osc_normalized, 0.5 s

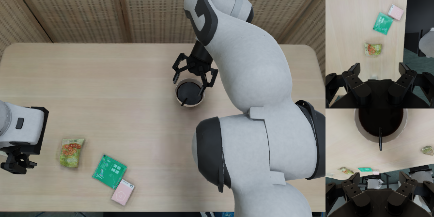R 555 -150 165, -65 37 -67, -48 -88 -2, 85. L 326 253 299, -1 2 -100, -100 3 1, 85. Camera 199 -63 888, 36 0 -93, 0 -100 0

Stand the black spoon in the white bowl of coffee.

[-0.004, 0.001, -0.001, 0.000, 0.000, 0.000, -1.00, 0.000, 0.000, 0.000, 0.000, 0.000, 0.000, -1.00]
